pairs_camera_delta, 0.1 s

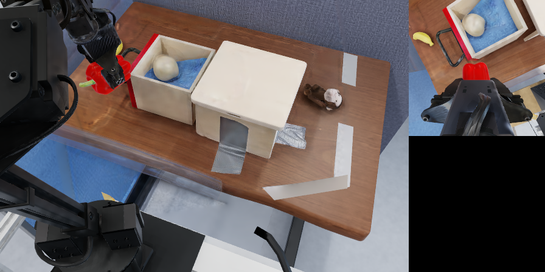R -147 -99 541, 7 34 94, 65 70 -30, 42. Camera 520, 0 -58 -81

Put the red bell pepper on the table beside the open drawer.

position x=-28 y=+10 z=+20 rotation rx=-0.6 ry=-0.8 rz=-1.5 grip=-42
